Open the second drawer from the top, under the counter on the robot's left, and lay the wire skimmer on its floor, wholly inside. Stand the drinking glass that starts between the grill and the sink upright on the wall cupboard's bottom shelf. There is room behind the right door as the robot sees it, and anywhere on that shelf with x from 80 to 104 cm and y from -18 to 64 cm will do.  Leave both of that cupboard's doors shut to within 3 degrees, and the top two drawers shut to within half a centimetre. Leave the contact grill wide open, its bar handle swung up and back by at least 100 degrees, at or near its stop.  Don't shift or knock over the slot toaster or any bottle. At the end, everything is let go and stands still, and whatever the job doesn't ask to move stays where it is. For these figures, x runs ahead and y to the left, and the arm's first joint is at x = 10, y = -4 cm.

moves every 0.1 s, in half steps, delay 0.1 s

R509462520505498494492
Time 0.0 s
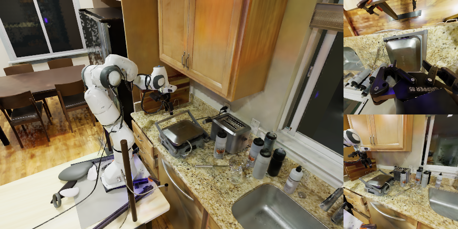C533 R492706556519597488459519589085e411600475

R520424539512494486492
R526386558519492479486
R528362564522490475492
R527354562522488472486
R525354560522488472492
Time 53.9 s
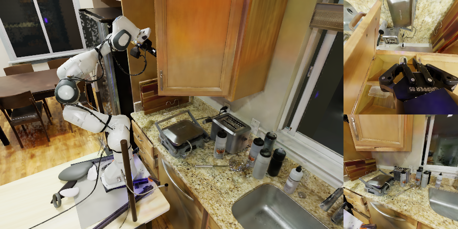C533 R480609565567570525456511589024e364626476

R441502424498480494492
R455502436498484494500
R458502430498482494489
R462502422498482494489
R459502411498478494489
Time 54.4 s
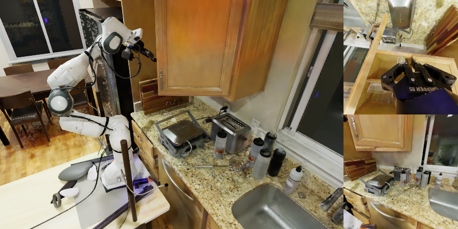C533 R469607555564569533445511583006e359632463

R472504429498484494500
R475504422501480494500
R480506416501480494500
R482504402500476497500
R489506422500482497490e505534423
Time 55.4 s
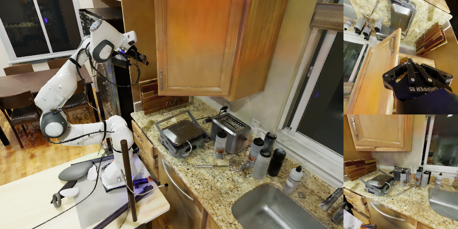C533 R462603529553567552426507566000e359642440

R582508440505470504500
R598510462505472504500
R609506482504476502500
R618504497504480502500
R595504506500486500500
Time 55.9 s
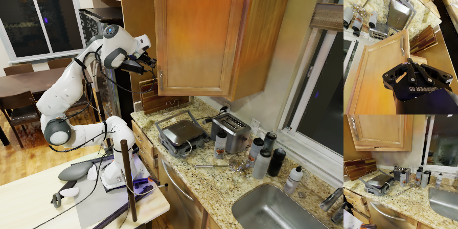C533 R476603518539564566414499551000e368638430

R568500530499494498500
R542496553
R530494577497506495500
R524496593497512495500
R522496587499512498500
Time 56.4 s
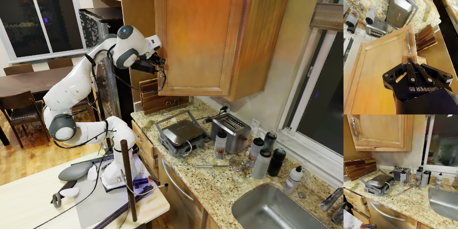C533 R482604524537565567413499549000e374631430

R525498595502514499500e517458535
R531498596502516499500
R532496590503516500500
R535496595503518500500
R541496596503518500500
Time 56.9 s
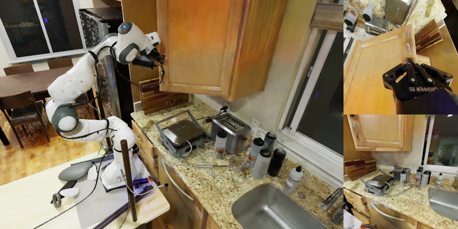C533 R482604539541566563416500555000e375626435

R542494590502518499500
R547494594502518499500
R551494596503518498500
R549492590504518499500
R553494592504518499500
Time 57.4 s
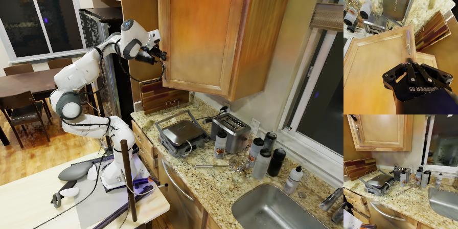C533 R486604555547566559422501562000e378618445

R557492594504518499500
R555492588503516498500
R561492589502516499500
R566490590502518499500
R563490583502516496500
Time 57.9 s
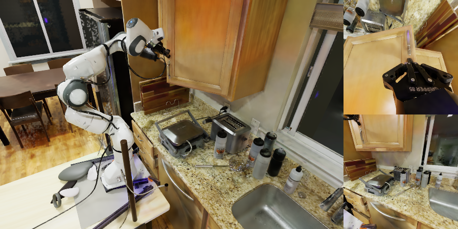C533 R492605570551566555427499568000e382612456

R569488584501518494500
R574490585501518494500
R570488578501516494500
R575488579501518494500
R579488581501518494500
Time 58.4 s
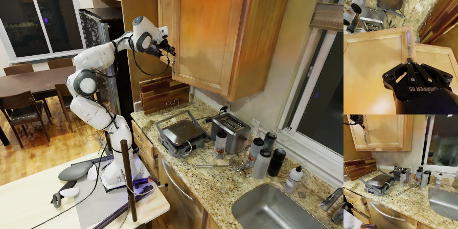C533 R501605583556566550434499575000e390606468

R570486571501516494500e572474557
R571486570501516494500
R571486570502518496500
R556486556504514495500
R554488552504512495500
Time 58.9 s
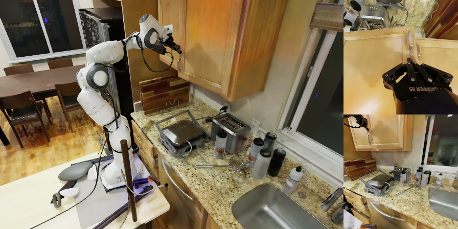C533 R513605595561567543443500582000e401602479

R551488547502512496500
R543488540501510494500
R539490538501506494500
R534492535
R531492530
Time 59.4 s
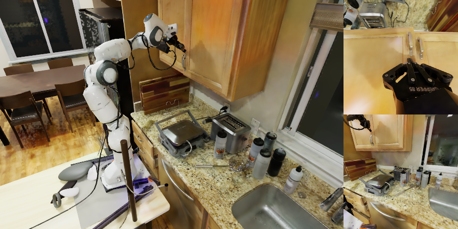C533 R519605600564566540447499585000e408601484

R523492525
R521494522
R519494523
R519496523
R519496523
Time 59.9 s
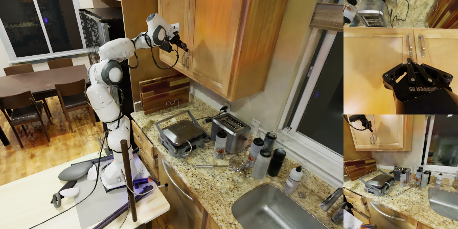C533 R523604603564565541447499585000e413601486

R518498522
R514498517
R509498513
R505496511
R502496510
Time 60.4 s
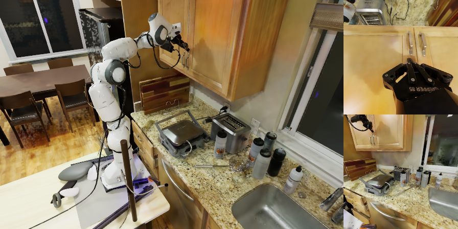C533 R525604604564565541447499585000e416600487

R501498509
R501498509
R501500509
R502500506
hold
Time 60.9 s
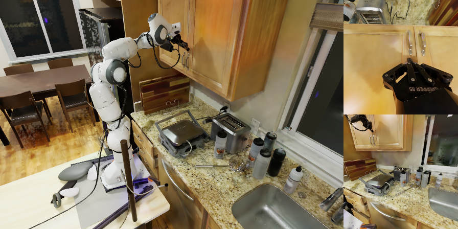C533 R525604605565565540447500585000e417600487

hold
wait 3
R472502485
R449504473
R429506462
R432508460
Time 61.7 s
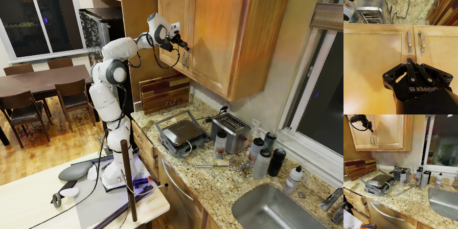C533 R523603605565564540447500585000e416600486

R435510453
R444512452
R449514453
R456514455
R462514460
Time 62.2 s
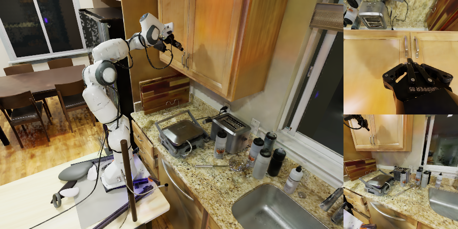C533 R513603602566564540448500586000e406602484

R467514464
R470512468
R471512469
R471510469
R472510471
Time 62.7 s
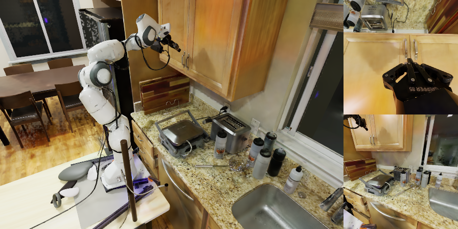C533 R509604599566564539449501586000e401603482

R479510473
R483510475
R488510479
R489508481
R489508481
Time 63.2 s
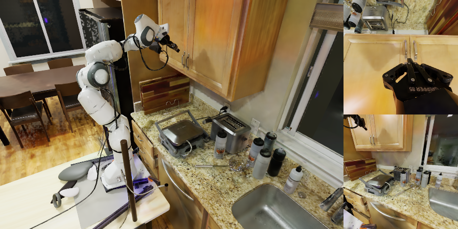C533 R508604598567564539449501586000e398603480

R490508483
R491506484
R492504489
R494502495
hold
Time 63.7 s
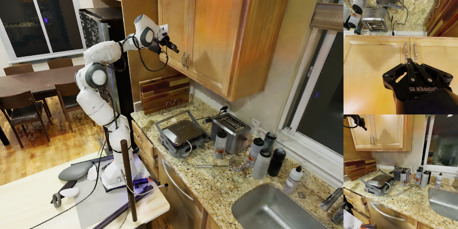C533 R506605595565565540447500585000e397603479

hold
R504500502
R505500504
R503498505
R503498505
R503498505
R503498505
R503498505
R503498505
R503498505
R503496505
R501496504
R501496504
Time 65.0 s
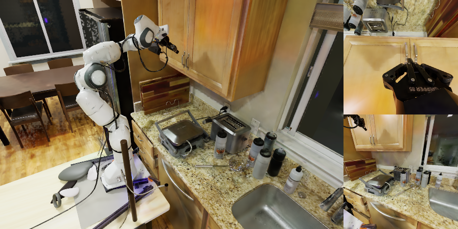C533 R506605595565565540447500585000e396604479

R500496503
R500496503
hold
hold
hold
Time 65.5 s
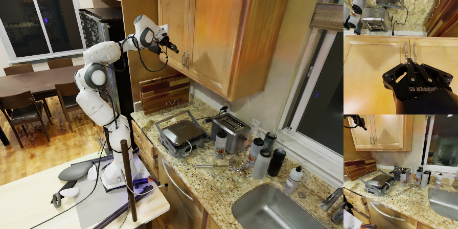C533 R506605595565564540447500585000e397604479

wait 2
R500510503497500502500e504498502
R501532509493500505500e517494503
R504568519484496509500e535488505
R505612531474494511500e559484507
R498656543462488515500e582480513
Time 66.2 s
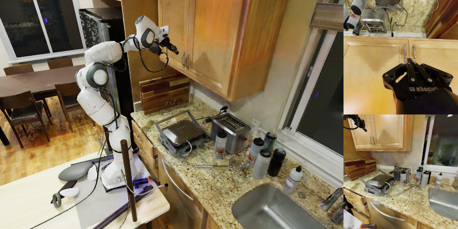C533 R506609598563567539446502584000e400603480

R489698554454484518500e604480519
R472732564447482518500e621484532
R452760568443476516500e634492547
R459692549459484512500e600496537
R441702549455480510500e602506551
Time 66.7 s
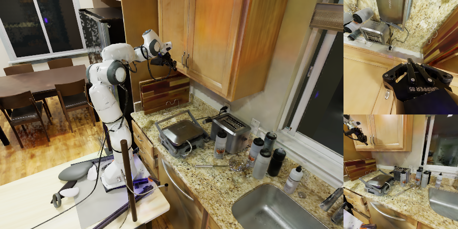C533 R501651610550584523432521570000e419601486

R422720543448474503500e604518568
R387760545440462498500e613534591
R408702536454472498500e585530575
R393714532456468497500e583544590
R377720523454460491500e578560604
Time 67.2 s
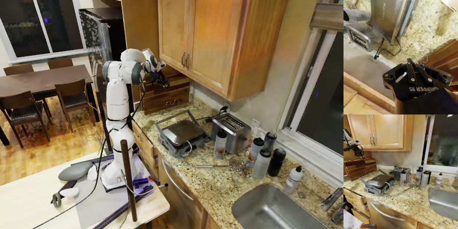C533 R485688618544589508419536547000e436604497

R341748517451448486500e572578623
R370690511465462488500e551564596
R356692504466458487500e539578604
R349688494470452485500e527590608
R322702484470444482500e514606617
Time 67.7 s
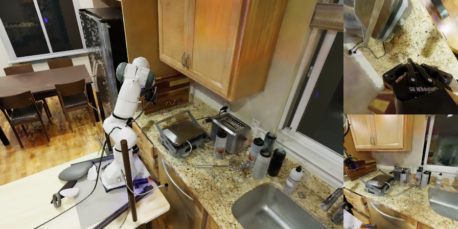C533 R456730621548588499412547506000e447618517

R362652482480460485500e506582589
R357650474484460487500e496590588
R359638470488458486500e489592581
R349638462490454485500e480598580
R344636453491454487500e471598577
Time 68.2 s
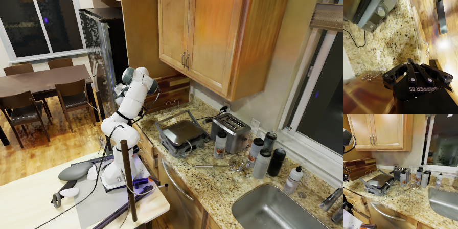C533 R426760617551586504418550473000e448634534

R359618450495460489500e467590565
R391590457499470491500e472570547
R433554471501480492500e481546528
R472524485504490492500e489522512
R495504496504494492500
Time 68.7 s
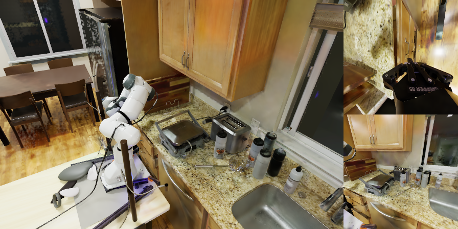C533 R404777610551586509425549456000e444647543

R506494501505498494500
R506492501504498492500
R506492498504498492500
R505494497504498492500
R502494496505498494500
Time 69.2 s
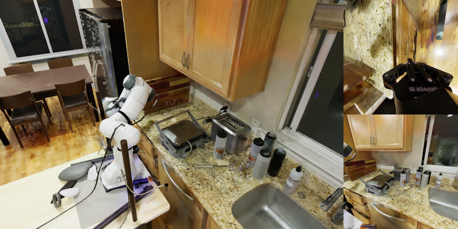C533 R405777611552585510426550455000e444648544

R501498494504498495500
R500500493
R500500493
hold
hold
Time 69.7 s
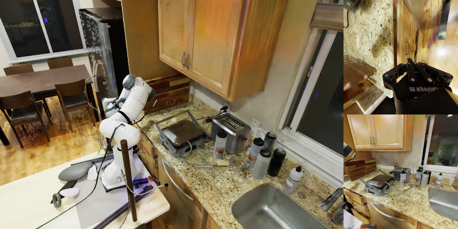C533 R404777610553584512427553456000e443648544

R504498502
R504498502
R504498502
R504498502
R504498502
R504498502
R504496502
R501496502
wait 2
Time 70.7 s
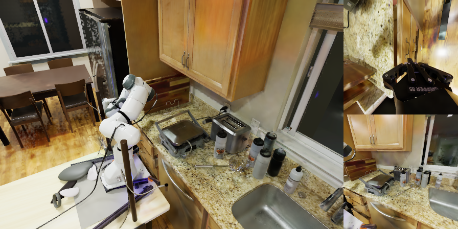C533 R405777610554583512428553456000e443648544

hold
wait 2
R490528507504500495500
R484556516508500487500
R478582525512500482500
R475576523510502486500
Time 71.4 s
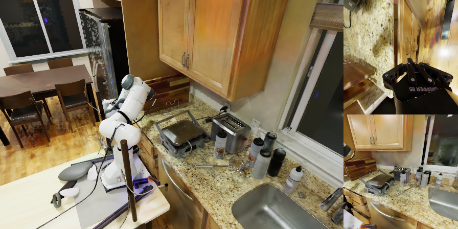C533 R405779611557581515430557457000e440649545

R472586527508504484500
R476594532510504483500
R479604537511504480500
R484616536511506480500
R488622535509506481500
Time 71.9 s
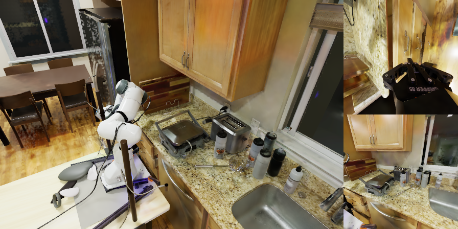C533 R401791615565573522438568461000e429660550

R494608529507506485500
R507602527506506488500
R517590525503506490500
R522582521501506492500
R518566515501506494500
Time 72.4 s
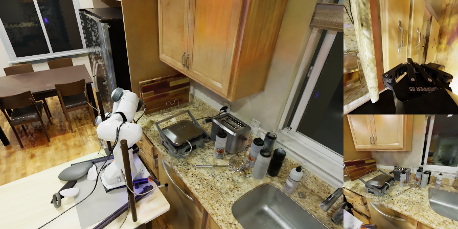C533 R401806620571566526444575465000e420675553

R519558509499506496500
R517552507
R519548506
R518546505
R516544501
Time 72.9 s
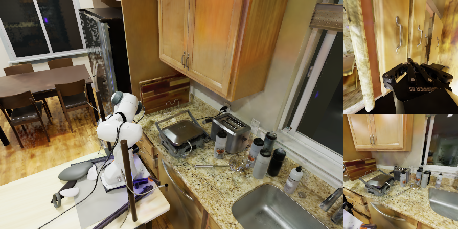C533 R405811623573564526445577467000e419681553

R513544501
R512546499
R513546501
R509544499e492530499
R503540498e492528499
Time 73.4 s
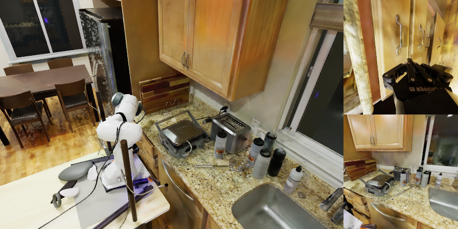C533 R407813624574562526446577468000e419683553

R499536496
R495534493495502503500
R496532491495502503500
R498534490493502505500
R500530490494502502500
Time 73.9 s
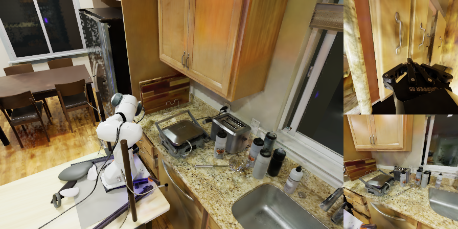C533 R408815624573562527446578467000e418684553

R500524493494502502500
R499514496
R497504500
hold
R497494500
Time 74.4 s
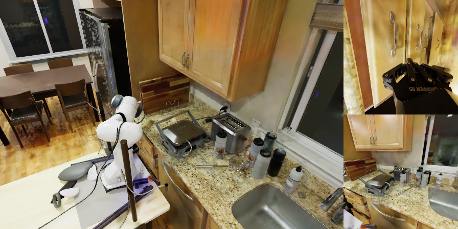C533 R408819623573564524445576466000e418687552

R499496498
R499496498
R500496497
R500496497
R500496497
R500496497
R500496497
R500496497
R500496497
R503496498
R503496498
R503496498
R503496498
R519496506
R536496516
R550496526
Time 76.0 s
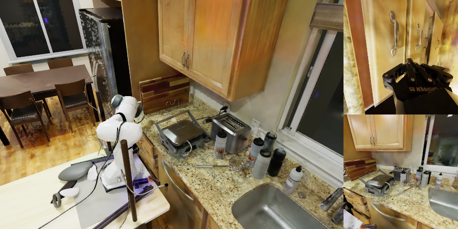C533 R408818624573564524445576466000e418687552

R556498531
R554500535
R548502537
R537500532
R541500534503496498500
